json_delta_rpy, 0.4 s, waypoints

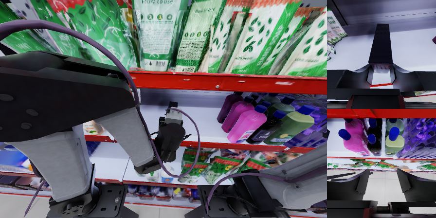R 103 -513 213, 83 0 -56, -1 -100 -1, 87. L 267 -35 68, 98 -14 -11, -15 -99 -5, 45. Camera -55 4 417, 79 -1 -61, 0 -100 1

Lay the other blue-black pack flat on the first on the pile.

{"right": {"position": {"x": 0.1, "y": 0.1, "z": 0.2}}, "left": {"position": {"x": -39.4, "y": 50.0, "z": 69.7}, "rotation": {"roll": -11.6, "pitch": 1.7, "yaw": 0.0}, "grip": 0.00}}
